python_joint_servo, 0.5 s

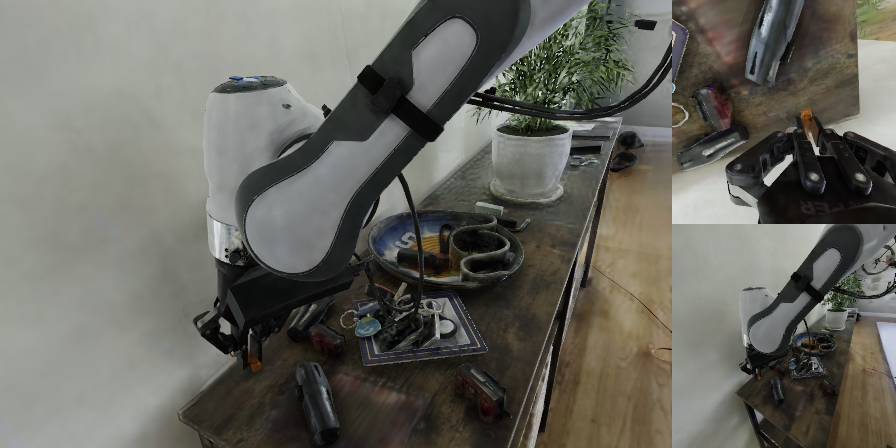R joints 4 54 7 -84 -11 148 36, 745 143 42, 17 4 -98, 32 94 9, 15. Camera 379 434 431, 53 -73 -42, -83 -56 -7
arm.servo_j([0.076, 0.937, 0.131, -1.460, -0.200, 2.587, 0.632])
arm.gripper.move(0.015)

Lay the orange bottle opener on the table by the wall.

arm.servo_j([0.112, 0.976, 0.094, -1.431, -0.218, 2.603, 0.667])
arm.gripper.move(0.032)
